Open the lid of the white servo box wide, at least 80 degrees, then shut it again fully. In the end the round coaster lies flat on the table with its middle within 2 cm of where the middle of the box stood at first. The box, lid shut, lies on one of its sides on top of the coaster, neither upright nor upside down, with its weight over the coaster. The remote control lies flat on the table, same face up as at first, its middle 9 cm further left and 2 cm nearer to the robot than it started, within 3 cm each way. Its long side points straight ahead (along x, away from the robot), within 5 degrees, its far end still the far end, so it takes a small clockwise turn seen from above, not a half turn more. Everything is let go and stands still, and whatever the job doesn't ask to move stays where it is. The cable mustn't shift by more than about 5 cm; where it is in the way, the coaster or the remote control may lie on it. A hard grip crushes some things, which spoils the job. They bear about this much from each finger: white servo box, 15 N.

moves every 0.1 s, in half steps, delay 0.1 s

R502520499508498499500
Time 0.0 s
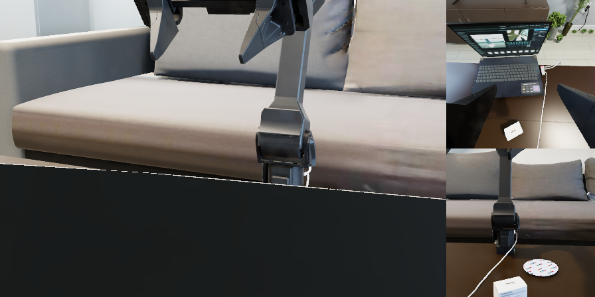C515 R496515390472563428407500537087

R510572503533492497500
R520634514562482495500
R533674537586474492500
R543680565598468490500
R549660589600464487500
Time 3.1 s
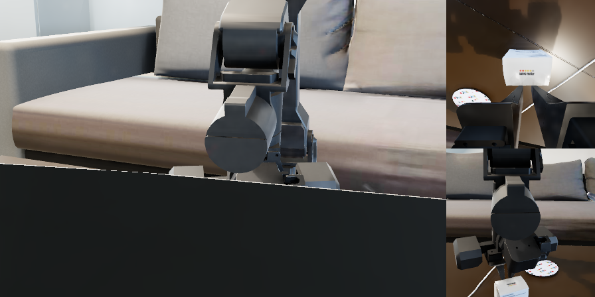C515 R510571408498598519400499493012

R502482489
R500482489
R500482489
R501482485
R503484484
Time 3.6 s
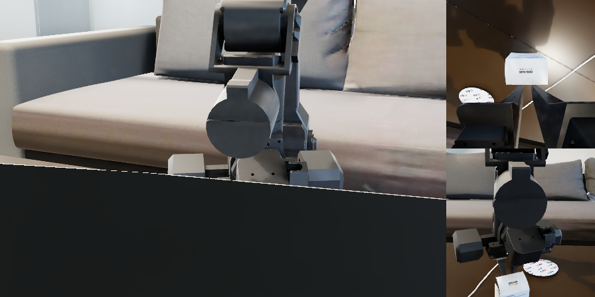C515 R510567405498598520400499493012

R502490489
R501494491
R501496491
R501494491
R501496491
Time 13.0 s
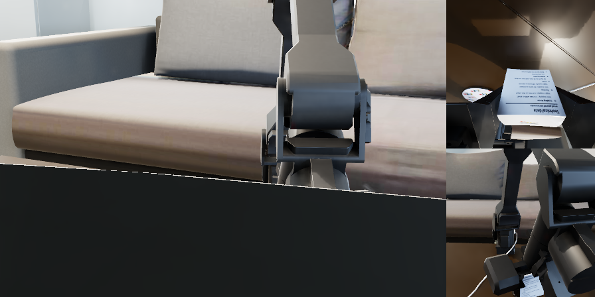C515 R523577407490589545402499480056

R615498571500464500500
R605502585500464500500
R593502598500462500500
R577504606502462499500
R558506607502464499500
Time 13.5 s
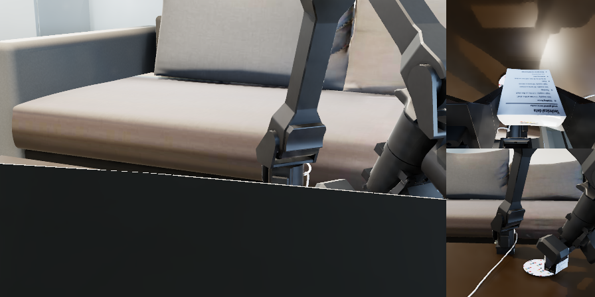C515 R549576427476589539413498450056

R539508603500466500500
R524508591500470500500
R512508574500474500500
R503506556500482500500
R500504534500488500500
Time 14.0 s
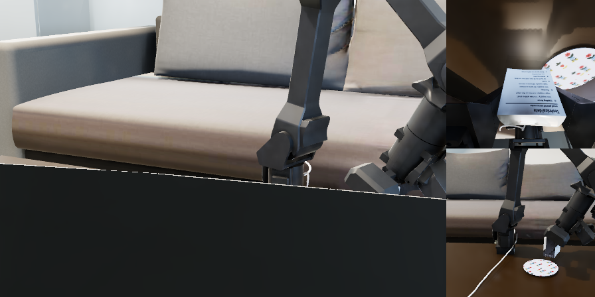C515 R556578449466589531430498429056

R500500513
hold
hold
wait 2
R503506501
R503514503
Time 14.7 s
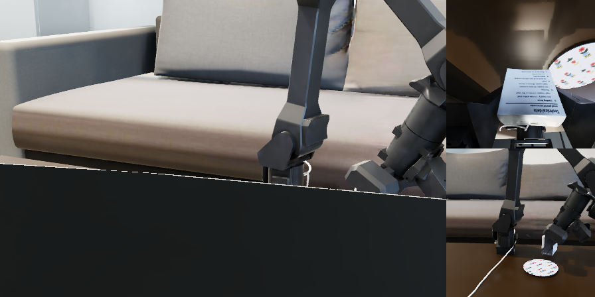C515 R556578452465589530432498427056

R503516503
R504516505
R500514500
R495512498
R494508496
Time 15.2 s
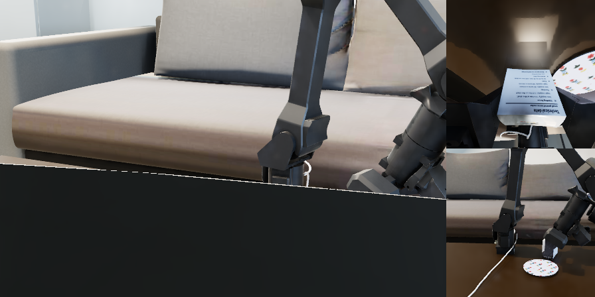C515 R557581452466589530432498427056

R494506496
R487502488
R481502483
R480502480
R480500480
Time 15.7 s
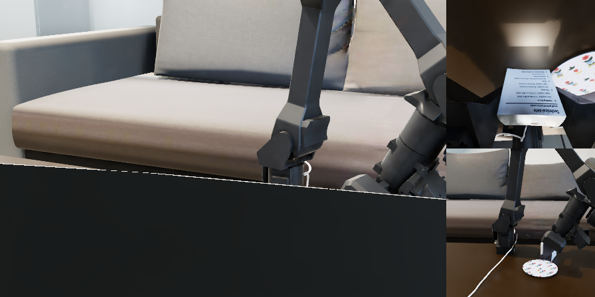C515 R554582449466589530432499427056

R479500478
R480500480
R480500480
R480500480
R480500480
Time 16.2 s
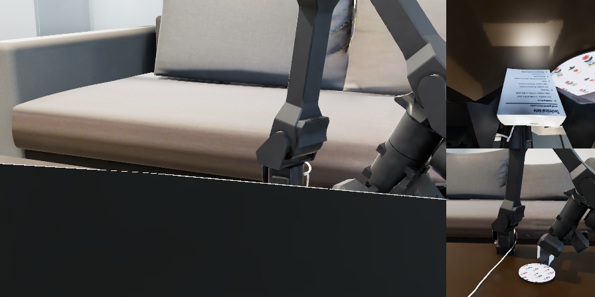C515 R549582445466589530432499427056

R480500480
R480500480
R479500478
R480500480
R480500480
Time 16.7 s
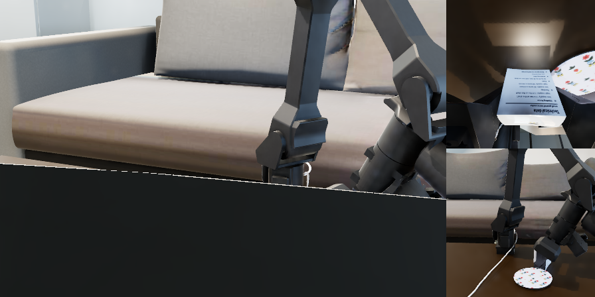C515 R544582440466589530432499427056

R480502480
R480502480
R479500478
R481500477
R480500480
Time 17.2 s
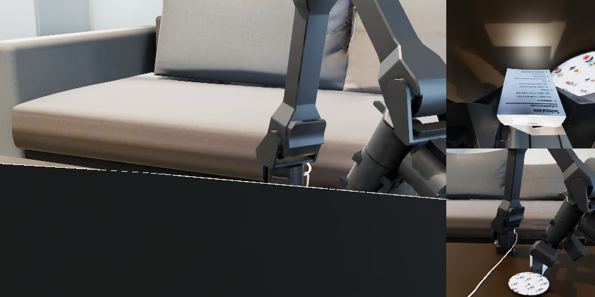C515 R539582435467589531432499427056

R480500480
R480500480
R480500480
R479500478
R479500478
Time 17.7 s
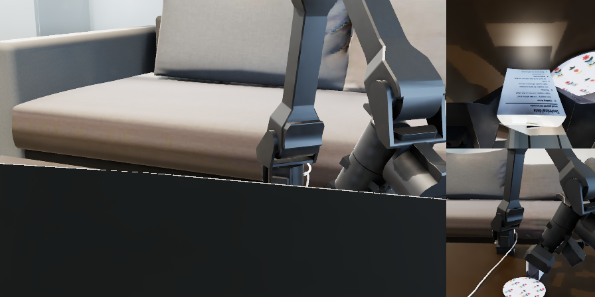C515 R534582430467589531432500427056

R480500480
R480500480
R480500480
R480500480
R489502487
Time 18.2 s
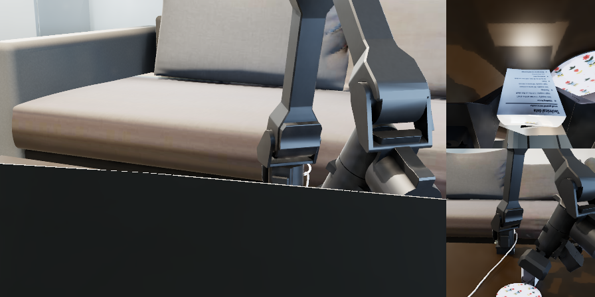C515 R529582425467589531432500427056

R489502487
R486500486
R486500486
R487500488
R488500490
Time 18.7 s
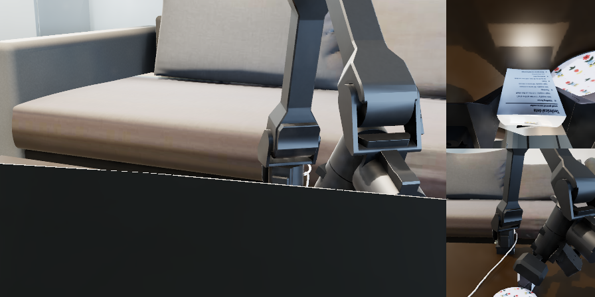C515 R526582421467589531432500427056

R490500489
R492500490
R491500493
R491500493
R493500492
